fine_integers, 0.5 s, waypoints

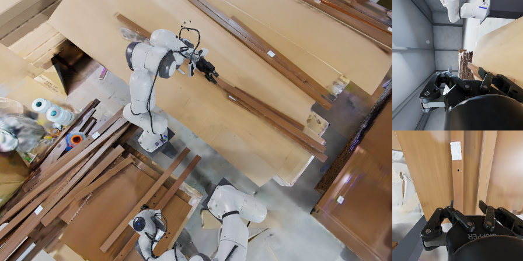R -426 -13 268, -3 2 -100, -3 100 2, 76. L 480 210 606, -14 -99 0, 0 0 -100, 81. Camera -43 -77 1602, 19 16 -97, 66 -75 0
-42643,-1333,26755,443,-31133,-294,7563,48010,20992,60636,-1486,-21479,21497,8129

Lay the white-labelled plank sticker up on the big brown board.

-41083,-2639,27306,609,-31401,44,7626,47986,20996,60618,-1482,-21481,21500,8187
